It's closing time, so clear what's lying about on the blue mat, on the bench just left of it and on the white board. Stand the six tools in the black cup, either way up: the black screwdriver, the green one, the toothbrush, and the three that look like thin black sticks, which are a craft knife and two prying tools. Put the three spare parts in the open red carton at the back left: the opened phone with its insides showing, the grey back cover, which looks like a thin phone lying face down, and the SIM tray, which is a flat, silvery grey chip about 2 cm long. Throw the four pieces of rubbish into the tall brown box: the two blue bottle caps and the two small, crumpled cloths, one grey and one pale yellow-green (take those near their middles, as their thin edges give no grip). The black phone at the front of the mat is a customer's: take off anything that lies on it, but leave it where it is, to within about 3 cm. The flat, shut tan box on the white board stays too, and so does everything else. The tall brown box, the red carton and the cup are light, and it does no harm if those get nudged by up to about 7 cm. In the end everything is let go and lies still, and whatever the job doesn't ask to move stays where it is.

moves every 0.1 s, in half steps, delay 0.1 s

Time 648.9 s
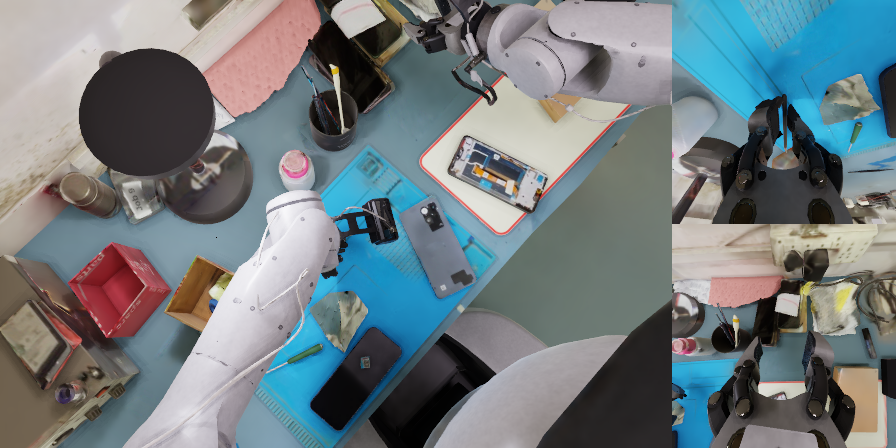C580 R533695363448564556573500568058e641637306 L499736278516599505531499405005e461646208

L501478504503490494496
L499492504
hold
hold
hold
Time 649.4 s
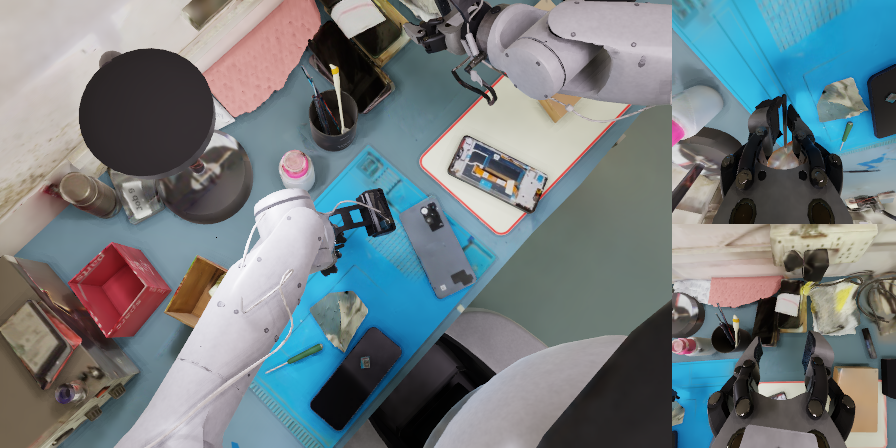C580 R533695363448564556573500568058e641637306 L499734278518598506534500406005e458643206

L504484507501492496496
L509468511504484493496
L513432532508468486496
L518406548512456479496
L515396568519452474496
L515400573522450474496
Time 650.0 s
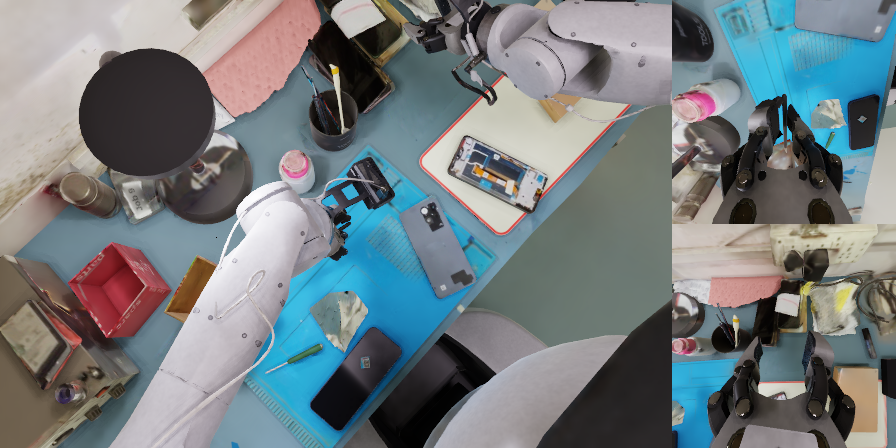C580 R533695363448564556573500568058e641637306 L503717288528593522561500421005e456642204

L511410580525448474496
L508420583528450474496e501530484
L501434582529452478496e510540487
L503440583534452480496
L501450585535452484496
